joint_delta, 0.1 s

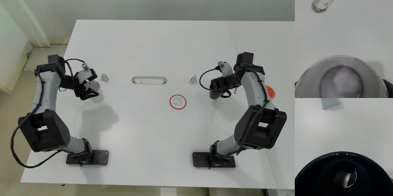R joints -13 87 72 -55 -14 -30, 341 -346 158, 38 16 -91, 34 -94 -2, 86. L joints 16 82 73 -71 38 72, 289 282 199, 30 -56 -77, -87 -49 2, 80. Camera -165 7 899, 50 2 -87, 2 -100 0

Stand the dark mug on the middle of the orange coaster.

R435498532497506530493 L500500500500500500493
